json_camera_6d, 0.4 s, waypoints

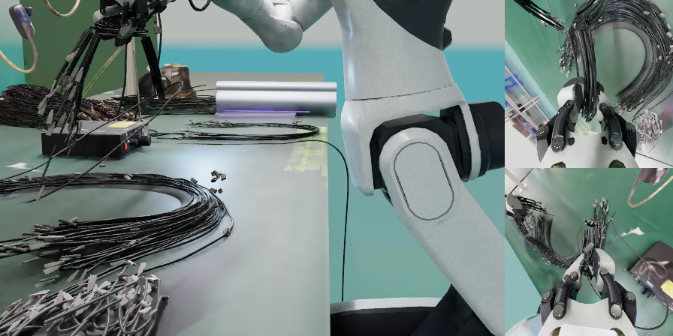R -251 -305 1315, -56 68 -47, -62 3 79, 12. L -228 -219 1062, -32 79 52, 81 51 -28, 13. Camera 292, 0 -98 -21
{"right": {"position": [-0.251, -0.305, 1.315], "rotation": [-0.550, -0.731, -0.403, -0.615, 0.029, 0.788], "gripper": 0.012}, "left": {"position": [-0.228, -0.219, 1.062], "rotation": [0.492, -0.334, 0.804, 0.811, 0.511, -0.284], "gripper": 0.013}}

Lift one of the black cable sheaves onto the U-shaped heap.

{"right": {"position": [-0.344, -0.243, 1.192], "rotation": [-0.525, -0.764, -0.376, -0.540, -0.043, 0.840], "gripper": 0.000}, "left": {"position": [-0.257, -0.162, 0.928], "rotation": [0.402, -0.340, 0.850, 0.845, 0.495, -0.201], "gripper": 0.000}}
